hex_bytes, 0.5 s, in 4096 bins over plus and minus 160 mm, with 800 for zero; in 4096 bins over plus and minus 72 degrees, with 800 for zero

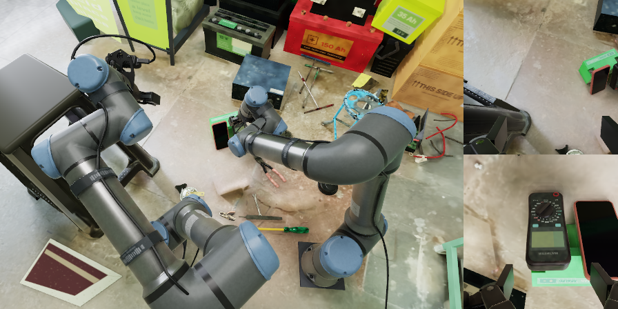R 63 987 732, -11 94 32, -94 0 -34, 75. L -276 647 557, 2 86 51, 100 2 -7, 88. Camera 1177, 1 87 49, 100 -2 0

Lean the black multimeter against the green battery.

76E80162B8068A57FC23B800800800800800800001
